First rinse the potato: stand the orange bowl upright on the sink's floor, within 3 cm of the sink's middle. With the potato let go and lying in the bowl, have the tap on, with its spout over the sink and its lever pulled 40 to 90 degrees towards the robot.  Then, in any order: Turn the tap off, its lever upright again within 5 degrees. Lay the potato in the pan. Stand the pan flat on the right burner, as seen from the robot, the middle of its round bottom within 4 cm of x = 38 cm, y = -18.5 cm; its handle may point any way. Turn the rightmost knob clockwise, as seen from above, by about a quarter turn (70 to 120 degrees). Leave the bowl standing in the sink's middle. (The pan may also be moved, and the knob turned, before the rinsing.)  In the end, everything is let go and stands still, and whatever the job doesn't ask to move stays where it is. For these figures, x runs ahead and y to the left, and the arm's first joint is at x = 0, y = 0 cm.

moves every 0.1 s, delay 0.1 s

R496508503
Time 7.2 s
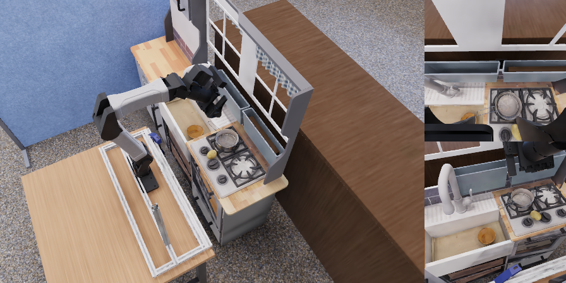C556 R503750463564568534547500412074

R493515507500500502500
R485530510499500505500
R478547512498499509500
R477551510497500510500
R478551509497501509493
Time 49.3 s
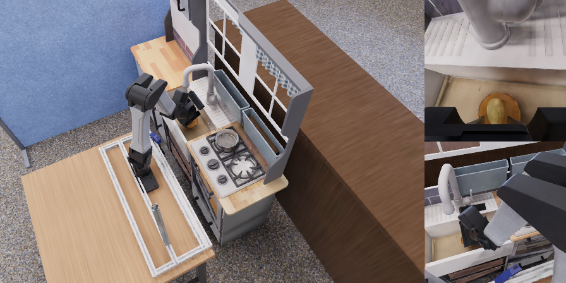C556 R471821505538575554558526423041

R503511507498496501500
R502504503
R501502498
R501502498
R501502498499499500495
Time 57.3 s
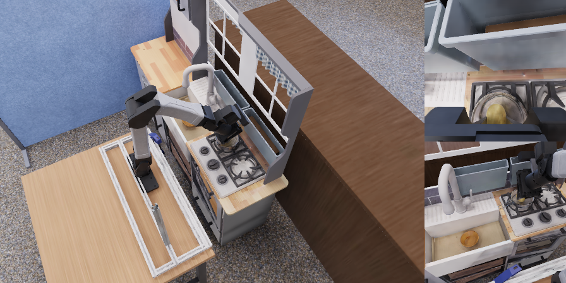C556 R515791458544580540547517413030

hold
R500499500500500500514
R500499500500500500514
R501499500500500499509
hold
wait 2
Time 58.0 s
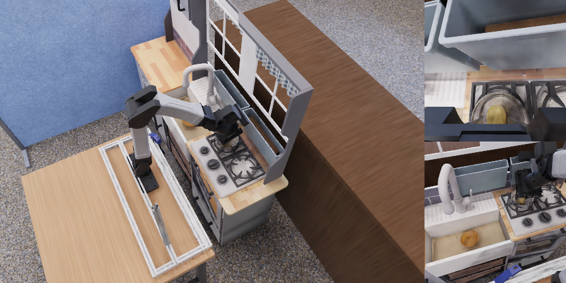C556 R515791458544580540547517413042

hold
R500497500
R500494500501500498500
R500489500501500496500
R500483500502500495500
R500474500502500492500
R500468500503500491500
R503473492504501492500
R507481485504501493500
R510491478504501495486
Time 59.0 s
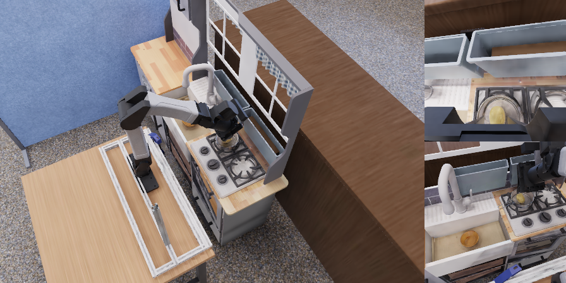C556 R517782456553574542547516413042

R511496479504500496486
R508499483504499496495
R506501488504498497500
R503504492503498499500
R499510495502498500500
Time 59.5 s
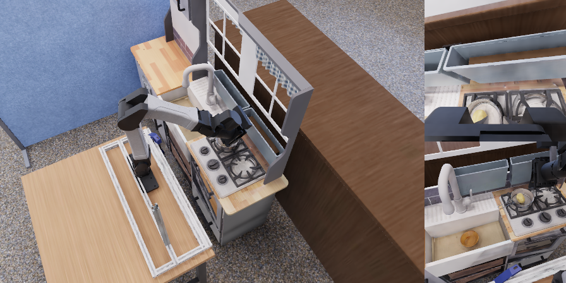C556 R523779448558569543545517412027

R499513497
R496518497502498502500
R493523496502499504500
R492524496502499504500
R491524497501499504500
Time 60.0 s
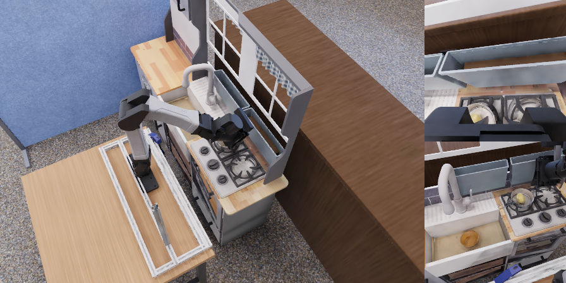C556 R526780446561565545546517413027

R490521499501499504500
R489519500500499505500
R490517500500499505500
R490517500500499505500
R490517500500499505500
R490516500500499505500
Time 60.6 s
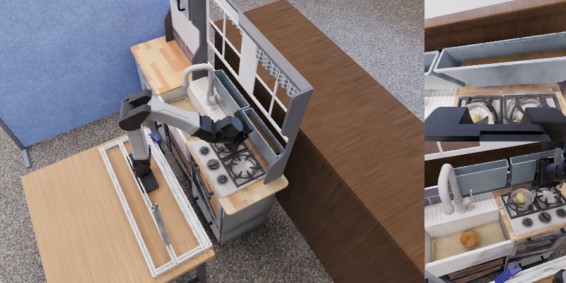C556 R526781446561565546547517413027

R491514499500499504500
R494509499
R497504500
hold
hold
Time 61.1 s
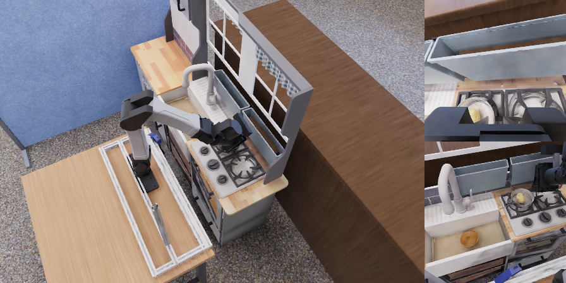C556 R523785446558567546547519414027

hold
R499508502500500502500
R498516504500499505500
R497522505500499507500
R497522506500499507500
R499513505500499504500
R500504505
